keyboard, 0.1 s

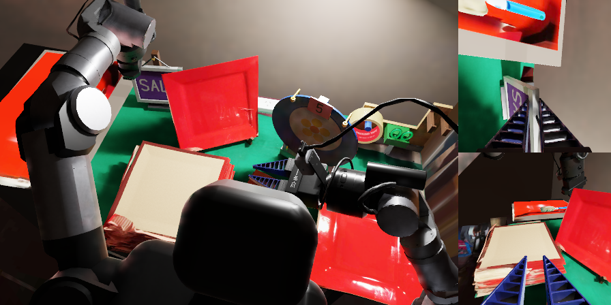R 55 640 385, -91 17 37, 37 0 93, 25. L -267 681 760, -21 85 48, 8 -47 88, 15. Camera 843, 0 83 56, 100 0 0

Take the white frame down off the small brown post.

R> x1 L> a1 r6 s2 x15
